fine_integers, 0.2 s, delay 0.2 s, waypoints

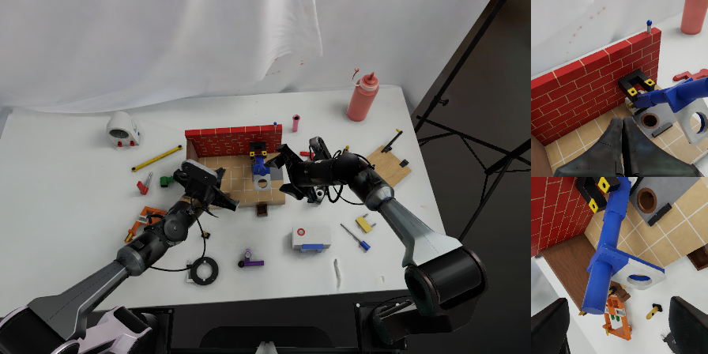R 344 -45 198, 30 66 -69, -54 -48 -69, 73. L 342 97 222, 79 -38 -47, -48 -87 -10, 0. Camera -7 -10 940, 42 0 -91, -3 -100 -1
34426,-4465,19836,-21787,8339,-619,7250,34205,9746,22191,24549,-7118,15111,0

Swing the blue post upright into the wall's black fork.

32888,-5926,20336,-23895,4638,-1784,7330,34154,7747,20691,24295,-4189,11645,0
